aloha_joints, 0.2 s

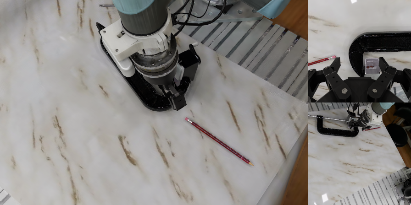R joints -4 -89 110 -99 -86 17, 404 104 42, -20 8 -98, -34 -94 -1, 88. Camera 778 329 751, -41 -28 -87, -62 79 4
[-0.071, -1.562, 1.917, -1.733, -1.502, 0.289, 1.00]

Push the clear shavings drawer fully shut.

[-0.075, -1.459, 1.848, -1.634, -1.485, 0.247, 1.00]
